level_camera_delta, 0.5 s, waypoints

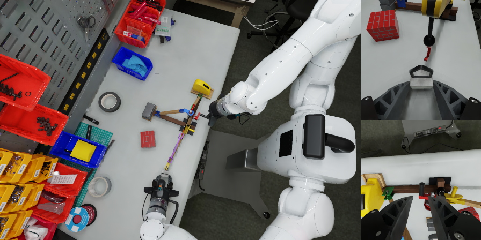R 129 842 263, -32 94 12, -40 -2 -92, 24. L -71 941 -16, 6 75 66, 99 1 -10, 34. Camera 966, 0 96 27, 100 0 0

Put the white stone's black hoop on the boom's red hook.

R500500500500500500501 L502502508501501500483
